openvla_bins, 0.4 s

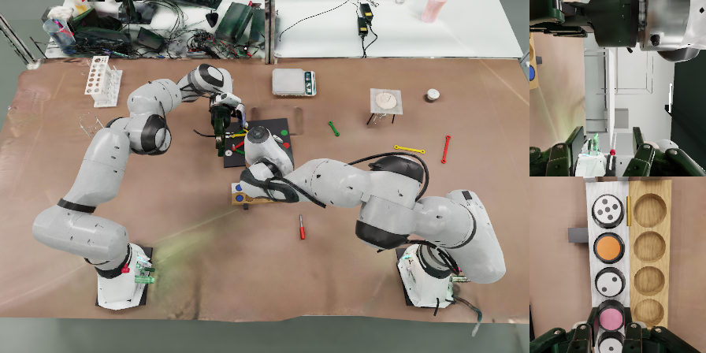R -23 33 1388, 1 45 89, 6 89 -45, 29. L -163 -95 1300, 3 89 -45, 0 -45 -89, 55. Camera 1286, 0 -45 -89

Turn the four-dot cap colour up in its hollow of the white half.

128 128 128 128 128 128 1 128 128 128 128 128 128 163
